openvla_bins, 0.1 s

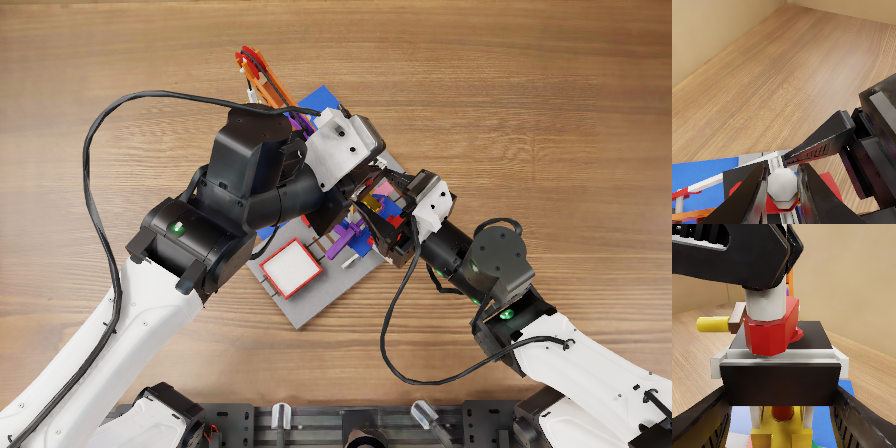R 48 -43 717, -73 -62 28, 68 -70 22, 54. L 34 -68 649, 74 -29 60, 53 80 -26, 15. Camera 890, -1 -31 -95

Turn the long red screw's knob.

128 128 128 128 128 128 137 128 128 128 128 128 128 34
